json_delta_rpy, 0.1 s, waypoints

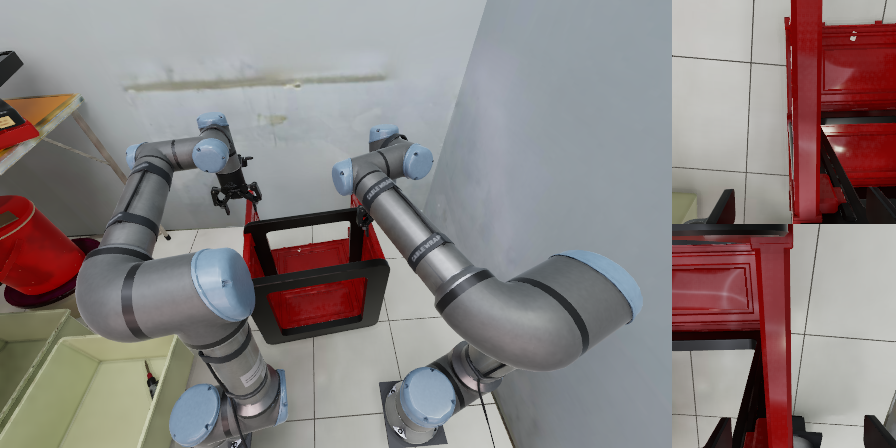R 421 -223 420, -27 -4 -96, 11 -99 1, 88. L 550 230 421, -12 -2 -99, 10 -99 1, 88. Camera -129 -55 1062, 68 -3 -73, -6 -100 -1

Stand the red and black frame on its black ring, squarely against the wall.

{"right": {"position": {"x": 3.9, "y": 6.6, "z": -5.7}, "rotation": {"roll": 0.0, "pitch": 1.7, "yaw": 0.0}}, "left": {"position": {"x": 10.8, "y": -6.7, "z": -5.8}, "rotation": {"roll": 0.1, "pitch": 0.9, "yaw": 0.0}}}
